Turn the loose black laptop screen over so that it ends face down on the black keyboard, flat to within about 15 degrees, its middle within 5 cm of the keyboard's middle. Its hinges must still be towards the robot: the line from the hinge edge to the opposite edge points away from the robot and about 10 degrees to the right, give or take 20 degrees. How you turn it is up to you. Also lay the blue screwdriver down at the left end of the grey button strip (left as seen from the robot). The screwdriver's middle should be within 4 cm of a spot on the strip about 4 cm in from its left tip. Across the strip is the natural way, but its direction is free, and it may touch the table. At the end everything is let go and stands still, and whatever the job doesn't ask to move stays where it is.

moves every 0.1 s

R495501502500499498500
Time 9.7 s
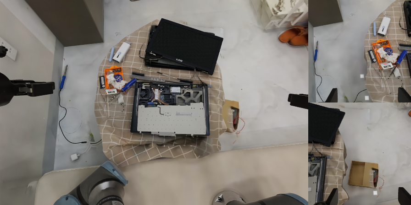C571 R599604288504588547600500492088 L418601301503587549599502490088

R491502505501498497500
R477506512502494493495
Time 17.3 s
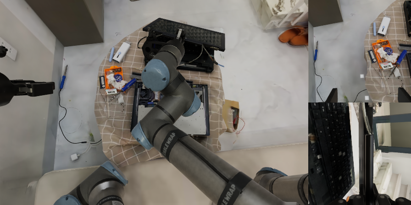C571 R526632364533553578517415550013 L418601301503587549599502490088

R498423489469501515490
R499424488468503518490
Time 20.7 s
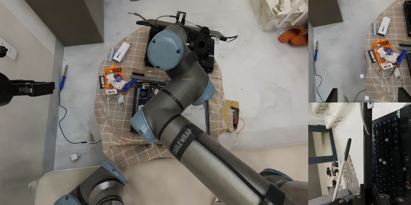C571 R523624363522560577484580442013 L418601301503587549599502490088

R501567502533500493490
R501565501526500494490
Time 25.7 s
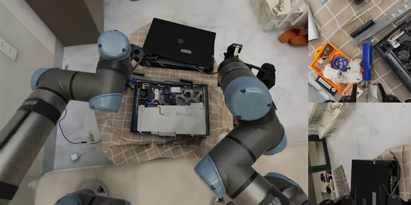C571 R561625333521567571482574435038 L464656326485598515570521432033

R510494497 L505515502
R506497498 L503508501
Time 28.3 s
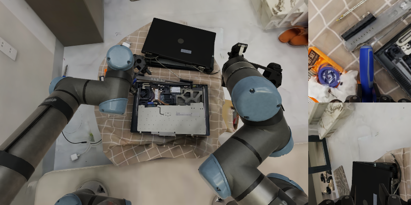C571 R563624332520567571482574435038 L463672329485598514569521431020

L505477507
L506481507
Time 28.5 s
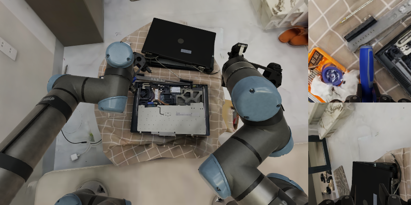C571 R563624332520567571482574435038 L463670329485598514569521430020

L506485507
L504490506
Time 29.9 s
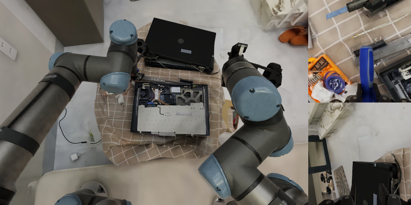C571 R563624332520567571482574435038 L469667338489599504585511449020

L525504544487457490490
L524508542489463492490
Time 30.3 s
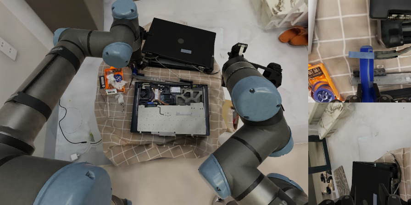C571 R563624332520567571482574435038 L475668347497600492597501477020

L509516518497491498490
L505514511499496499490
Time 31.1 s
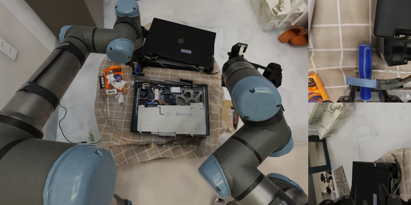C571 R563624332520567571482574435038 L477672351498599490599500483038

L493468497502500500500
L487450495503500500500
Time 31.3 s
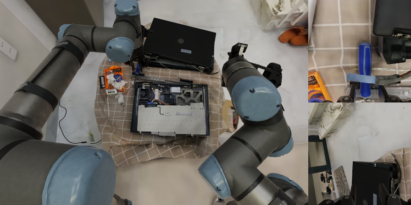C571 R563624332520567571482574435038 L476670350498599490598500483038

L470434488505500499500
L455423482506500499500
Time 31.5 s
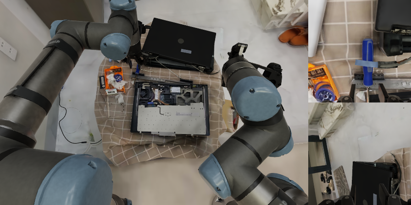C571 R563624332520567571482574435038 L474662350499600492598500483038

L440424476506500499500
L431428471506500499500
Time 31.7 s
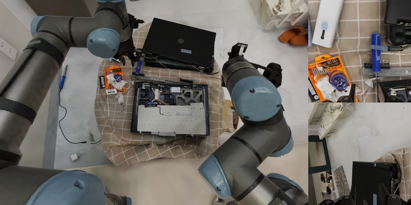C571 R563624332520567571482574435038 L467653347499600494598500483038

L431441471505500499500
L434452473504500500500
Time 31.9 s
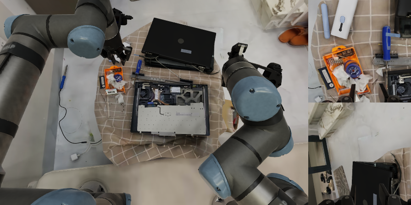C571 R563624332520567571482574435038 L458645344499600496598500482038

L447466479
L459477484
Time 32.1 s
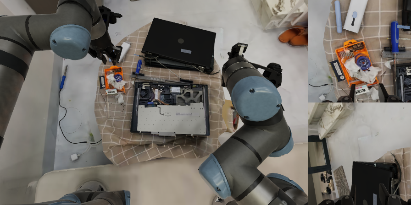C571 R563624332520567571482574435038 L452640341500600498598500482038

L473486490
L483492494
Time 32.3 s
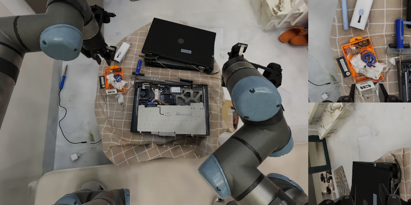C571 R563624332520567571482574435038 L448638340499600498598500482038

L491496497
L495498498
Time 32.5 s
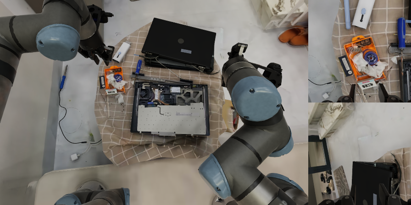C571 R563624332520567571482574435038 L447638340499600498598500482038

L497499499
L498499499
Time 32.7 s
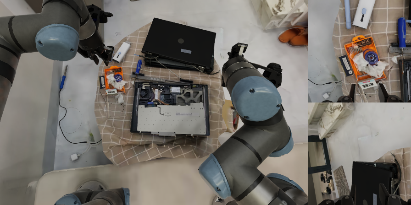C571 R563624332520567571482574435038 L446638340499600498598500482038

hold
hold
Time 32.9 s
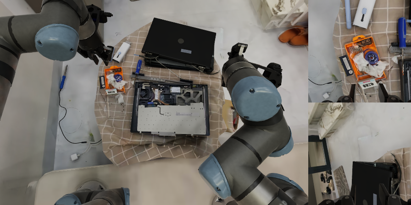C571 R563624332520567571482574435038 L446638340499600498598500482038

hold
hold
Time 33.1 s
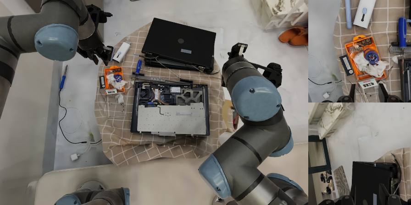C571 R563624332520567571482574435038 L446637339499600498598500483038

hold
hold
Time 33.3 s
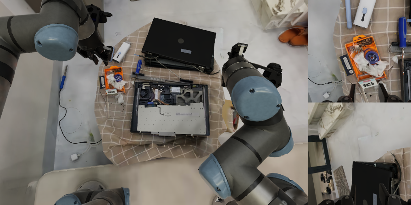C571 R563624332520567571482574435038 L446637339499600498598500483038

hold
hold
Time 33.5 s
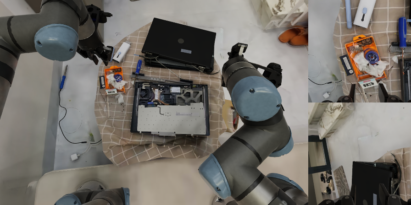C571 R563624332520567571482574435038 L446637339499600498598500483038

hold
hold
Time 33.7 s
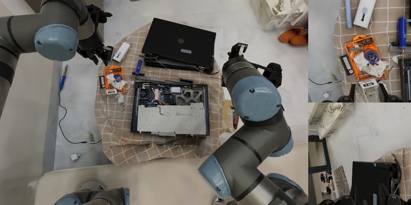C571 R563624332520567571482574435038 L446637339499600498598500483038

done
